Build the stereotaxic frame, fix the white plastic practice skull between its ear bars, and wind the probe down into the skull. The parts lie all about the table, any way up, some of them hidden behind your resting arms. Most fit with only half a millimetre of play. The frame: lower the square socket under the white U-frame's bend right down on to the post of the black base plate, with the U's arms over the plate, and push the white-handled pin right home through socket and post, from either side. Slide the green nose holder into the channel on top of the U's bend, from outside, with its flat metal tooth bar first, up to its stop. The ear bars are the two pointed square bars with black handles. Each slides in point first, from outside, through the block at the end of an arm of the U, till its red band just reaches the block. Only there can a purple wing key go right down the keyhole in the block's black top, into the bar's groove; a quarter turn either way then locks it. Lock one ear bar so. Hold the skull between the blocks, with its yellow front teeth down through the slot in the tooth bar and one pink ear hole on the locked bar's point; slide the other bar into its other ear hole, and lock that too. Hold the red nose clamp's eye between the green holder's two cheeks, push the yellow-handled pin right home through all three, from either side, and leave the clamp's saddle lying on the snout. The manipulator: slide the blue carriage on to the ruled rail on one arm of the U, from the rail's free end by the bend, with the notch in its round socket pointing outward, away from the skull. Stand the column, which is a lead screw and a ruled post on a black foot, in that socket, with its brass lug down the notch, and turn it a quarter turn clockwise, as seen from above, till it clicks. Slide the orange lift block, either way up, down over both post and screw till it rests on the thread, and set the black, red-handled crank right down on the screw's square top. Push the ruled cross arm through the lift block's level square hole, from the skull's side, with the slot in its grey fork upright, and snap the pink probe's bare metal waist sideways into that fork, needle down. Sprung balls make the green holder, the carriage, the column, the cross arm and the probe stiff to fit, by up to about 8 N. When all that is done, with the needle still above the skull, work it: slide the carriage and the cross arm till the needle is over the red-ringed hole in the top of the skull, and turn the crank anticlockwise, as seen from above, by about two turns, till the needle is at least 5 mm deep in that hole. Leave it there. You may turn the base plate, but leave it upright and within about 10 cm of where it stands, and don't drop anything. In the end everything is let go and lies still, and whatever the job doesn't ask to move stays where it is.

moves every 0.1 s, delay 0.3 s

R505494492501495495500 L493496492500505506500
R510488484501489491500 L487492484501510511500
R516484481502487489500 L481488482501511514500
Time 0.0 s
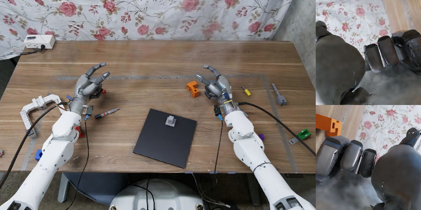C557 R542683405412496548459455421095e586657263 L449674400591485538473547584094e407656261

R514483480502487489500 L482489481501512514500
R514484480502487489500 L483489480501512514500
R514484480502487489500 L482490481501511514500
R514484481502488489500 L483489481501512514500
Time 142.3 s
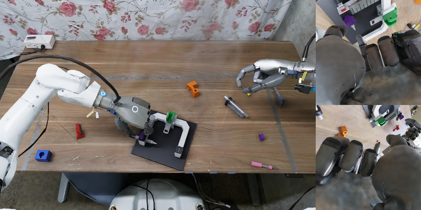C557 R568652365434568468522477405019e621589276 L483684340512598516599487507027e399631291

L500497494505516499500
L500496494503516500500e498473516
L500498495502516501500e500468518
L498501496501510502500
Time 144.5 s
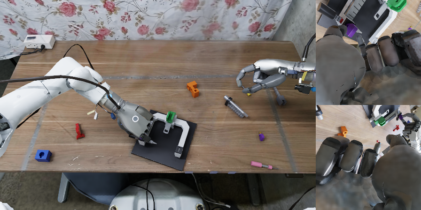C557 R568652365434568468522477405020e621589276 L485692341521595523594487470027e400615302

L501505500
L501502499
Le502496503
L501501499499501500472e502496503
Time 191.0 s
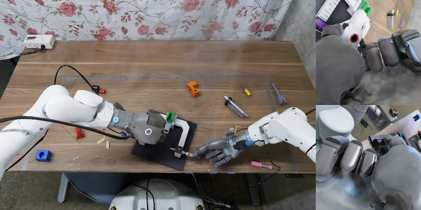C557 R532702325409509458489401503013e614629265 L496681341517575564598494481042e393632282

L513510498499506501490
L509509498499504500490
L506510499
L507509499499502499490
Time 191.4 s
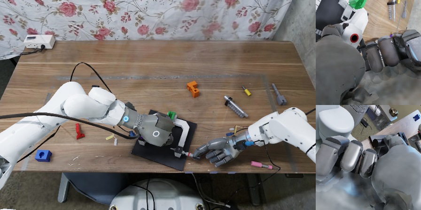C557 R532702325409509458489401503013e614629265 L502685341523575562595495471042e396632287

L506508499499503499490e503497505
L504507499
L501507500
L500508500
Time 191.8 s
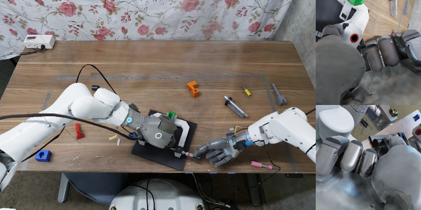C557 R532702325409509458489401503013e614629265 L504689341526575561594494467042e398632289

L501508499
L501505498
L501502498
hold
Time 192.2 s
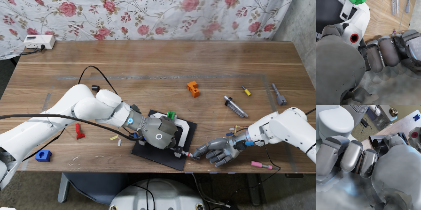C557 R532702325409509458489401503013e614629265 L504691342526575561594494467042e398632289

hold
L501503499
L501506499
L500508499
L501507498499499500490
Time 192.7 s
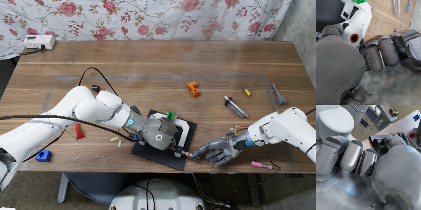C557 R532702325409509458489401503013e614629265 L504692341526575561594494467042e398633289

L501507498
L501507499
L500506499
L501506499
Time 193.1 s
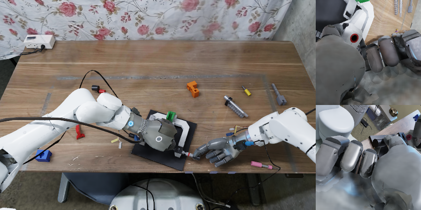C557 R532702325409509458489401503013e614629265 L504695341525575560594494468042e398633288

L500504499
L499503500
L498501500
L496501501
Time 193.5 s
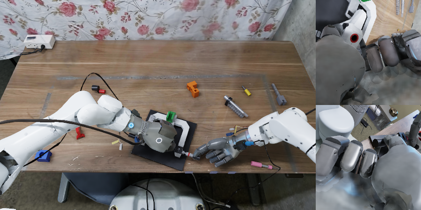C557 R532702325409509458489401503013e614629265 L504697341525575560594494468042e398634288

L497501501499499500490
L498501501
L498501502497500501490
L499501502496500502490
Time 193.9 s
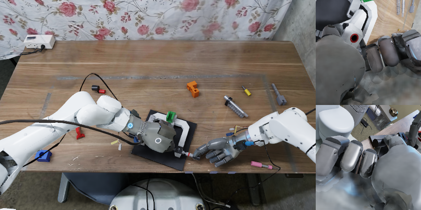C557 R532702325409509458489401503013e614629265 L504698341526576560594494468042e398634288

L501500503496500502490
L501500502495500502490
L501500502495500502490
L501500502495500502490
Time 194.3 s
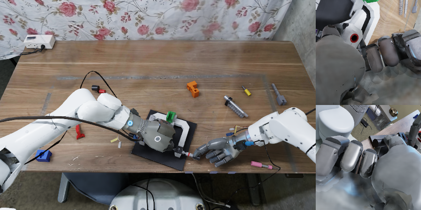C557 R532702325409509458489401503013e614629265 L503698341524579556595494468042e400633290

L501501501496500502490
L500501502497500502490
L500500502497500501490
L500500502e501492508
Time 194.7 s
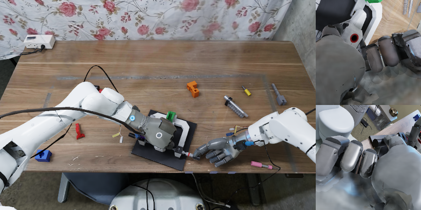C557 R532702325409509458489401503013e614629265 L503698342522583551595494469042e403632293

Le500493506
hold
hold
hold
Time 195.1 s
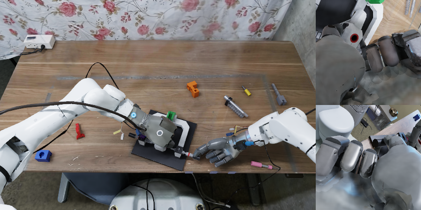C557 R532702325409509458489401503013e614629265 L503699343521585549595494469042e404631295

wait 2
R496500501499500500490
R493500502
R491500503
R492500504499499501490
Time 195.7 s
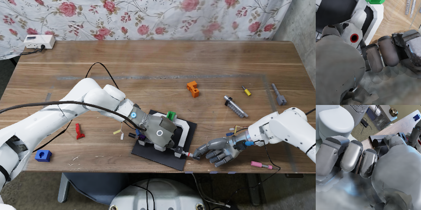C557 R532702325409509458489401504013e614630265 L503699343521585549595494469042e404631296

R495500502e499497508
R495500502e500495508
R494501502
R494500502
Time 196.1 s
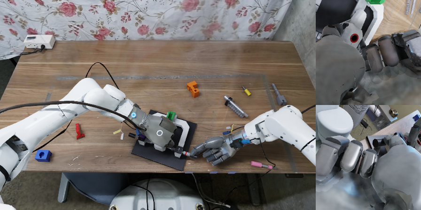C557 R529702326410507458490401505013e613631267 L503699343521585549595494469042e404631296

R496500502
R497500501
R497500501
R497499501e501494506
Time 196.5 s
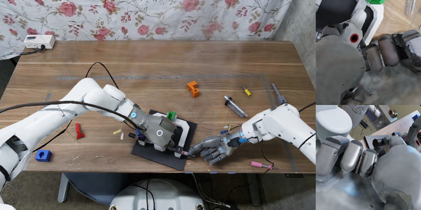C557 R527702327410508457489401505013e612630269 L503699343521585549595494469042e404631296

R498499501e501494506
hold
hold
hold
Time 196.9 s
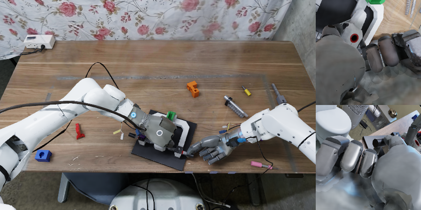C557 R526702327410508458489401505013e612629270 L503699343521585549595494469042e404630296

L500500500500500500521
L500500500500500500521
L500499500500500500518
hold
hold
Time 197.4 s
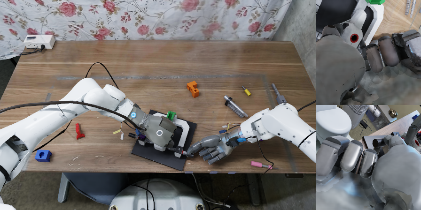C557 R526702327410508457489401505013e613629270 L503699343521585549595494469055e404630296

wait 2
L499494498
L498487495
L496471491
L494458487
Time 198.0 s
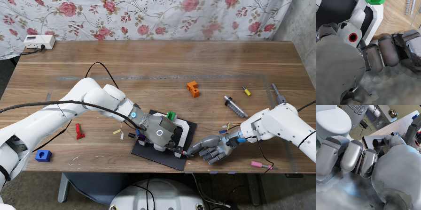C557 R526702327410508457489401505013e613629270 L503698342521585548595494469057e403630295

L497470494e489485501
L499489501e494490502
L498502500
L500502498
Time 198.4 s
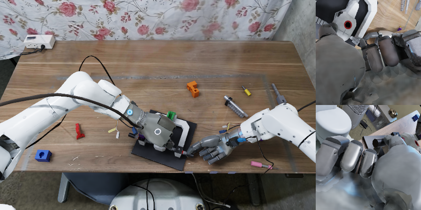C557 R526702327410508457489401505013e613629270 L502685338521585548595494469057e400627295

hold
hold
hold
R500500500499500500518
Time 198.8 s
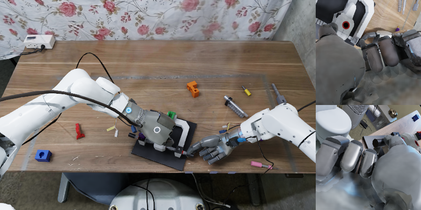C557 R526702327410508457489401505013e613629271 L501686339521585549595494469057e399625295

R500500500499500500518
R499500500500500500513
R500502499
R500502499
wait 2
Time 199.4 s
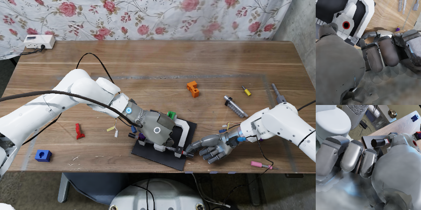C557 R526702327410507458490401505026e613629271 L501686338521585549595494469057e399625295

R508500502
R514499505
R519499509
R518499509
R516499508
R512499506
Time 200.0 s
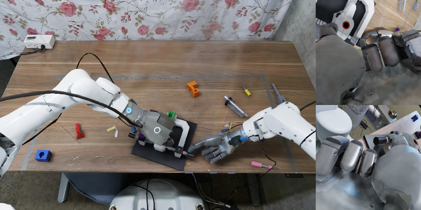C557 R530701329410507457490401505026e613628271 L501686338521585549595494469057e399625295

R510499505
R509500504
R509500505
R508499504
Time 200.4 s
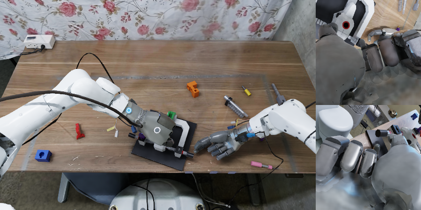C557 R535701331410507457490401506026e614626272 L501686338521585549595494469057e399625295

R508499504
R507500504
R504500503
R502499501
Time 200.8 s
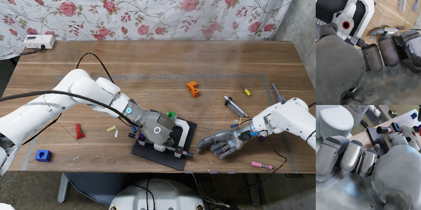C557 R538701332410507457490401506026e614625273 L501686338521585549595494469057e399625295

hold
hold
hold
hold
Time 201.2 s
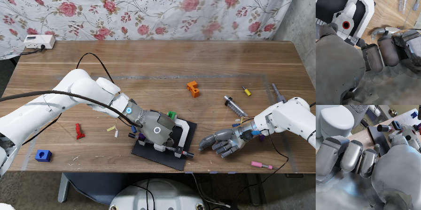C557 R539701333410507457490401506026e615624272 L501686338521585549595494469057e398625294

R514498504504500494500 L491494502497495497500
R529497508507501488500 L482487504494489495500
R526496508506501490500 L481489507496489497500
R523499506505500490500 L484490507497490496500
R529502506506500488500 L483489505495489495500e480489485
R528501507506500489500 L482492506496490497500e482488487
R527502507505500490500 L482493506496490498500
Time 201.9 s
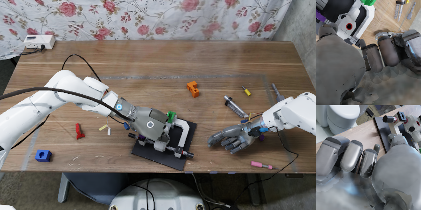C557 R549700336412524460475403497026e618619270 L496681339521587545597486483057e393624290

R531504507506500488500 L483491504495489497500
R532503507505500488500 L482492506496490497500
R529501506505499489500 L483492505496490497500
R531501507506499489500 L483492504495489497500
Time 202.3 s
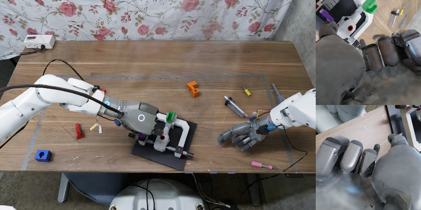C557 R562702339417542463459409489026e620614268 L489677341519589541598480500057e387621284

R532501508506500489500e503495492 L483493505495489498500
R532500507505500489500e503496492 L483493504495490498500
R532498507505499489500 L483493504495489498500
R534497508506499489500 L483494504495489498500
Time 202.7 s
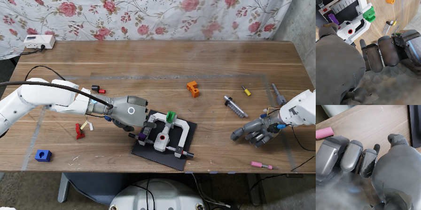C557 R575702343426558466445418481026e622609266 L483674343517591537596476516057e382618278

R533497508506499489500 L483494504494490498500
R533497507506499489500 L483494504494490498500
R532495507505498489500 L483494505495489498500
R533494507505498489500e501495493 L483494504494489499500
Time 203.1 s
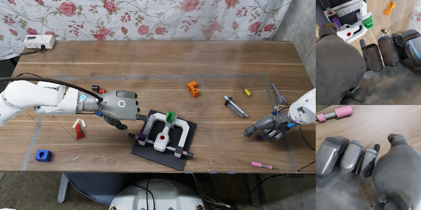C557 R588701346436571471434430474026e623606263 L477671344516593532591474532057e378614273

R533493507505498489500e501499491 L484494503494490499500e495496487
R532492507505499489500 L484494504494490498500e496497487
R532490507506499489500 L483494504494490498500
R533490507506498489500 L481494506494490499500
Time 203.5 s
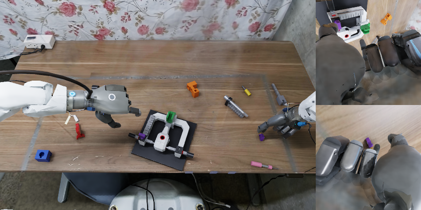C557 R602699349449583476424444467026e624603261 L470668346514596526584475548057e376610268

R532489507505498489500 L483495505494490499500
R532486508505498489500 L483495504493490498500
R532485508506497489500 L483495503493490498500
R530486508505497489500 L483496504493490499500e497496490
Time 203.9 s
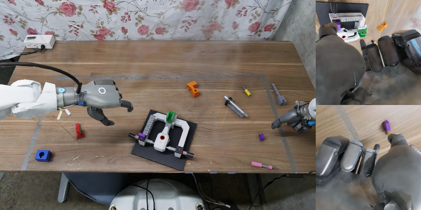C557 R615695353464591482417460461026e624602257 L464665348515597519575477562057e374608264

R529485507505498489500 L483496504493490499500e498497491
R530483507505497489500e500509488 L483493505493490498500
R528484507505497490500e500513487 L482493506493491498500
R524484506505497491500 L482495505492491498500
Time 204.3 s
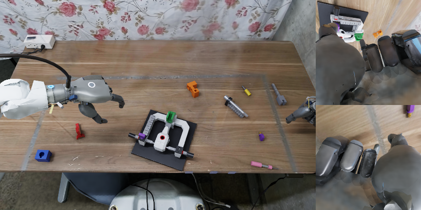C557 R628689356480597488414477455026e624603253 L458664349516598510565482574057e373604260

R526482507505496489500 L481496505492490498500
R525483507505497490500 L482497504493491499500
R524482506505497490500e499513489 L482495505492491498500
R526479507505496489500e499515487 L481493506491491497500
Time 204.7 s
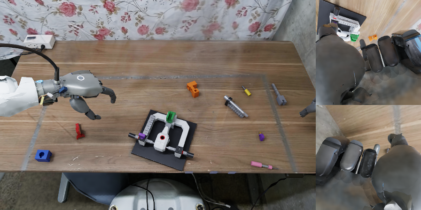C557 R640682360497600495414495449026e625606249 L452661351519598501553488584057e372602258

R519483506504496491500 L482495506493492498500
R520479507505496490500 L482495506492491498500
R522477507505495488500 L480494506490490496500
R517482505504496491500e498511491 L483495506493493497500
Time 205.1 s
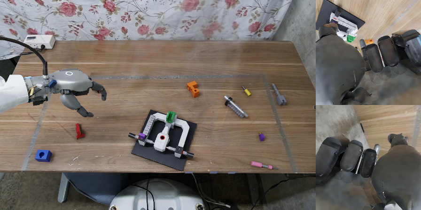C557 R649674363513599502418512444026e624609245 L445659353524597492542497591057e372602256

R516480506504495490500e498513490 L481496506492493497500
R516477508505493488500 L479494506489491495500e501513498
R512481507504495491500 L483497506493493497500e502517497
R512482504504496491500 L482495506493493495500
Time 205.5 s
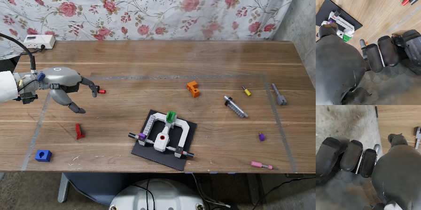C557 R656665366527596510425528439026e624610241 L438657354531594483532507595057e372603255

R514475507505493487500 L477492507489491493500
R513471508505491485500e498509488 L471494510487490492500e505522505
R511471508505491485500e497510489 L472496509487491491500e507529508
R506474508505491486500 L472495511488491489500
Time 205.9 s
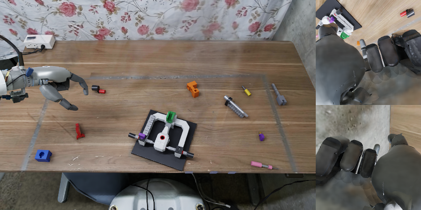C557 R661655370542589520438544435026e624612238 L430655356541588474522519596057e373608256

R504472508505490485500 L470494512489492489500
R500478506503489486500 L481498507493495493500
R498480505503489486500 L493500503498498498500
R494482504503489486500 Le503508501
